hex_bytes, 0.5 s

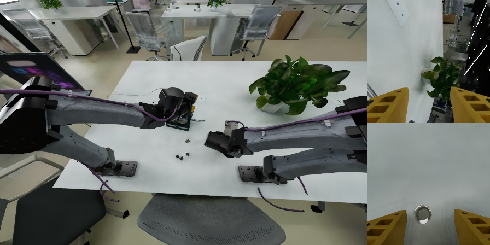R 216 521 254, 24 69 68, 95 -2 -31, 50. L 44 367 363, 62 34 71, 17 -94 30, 44. Camera 554, -1 83 55, 100 2 0

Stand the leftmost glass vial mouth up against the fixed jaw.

81D80C8187F78437EE7647FF7FE801801800801888
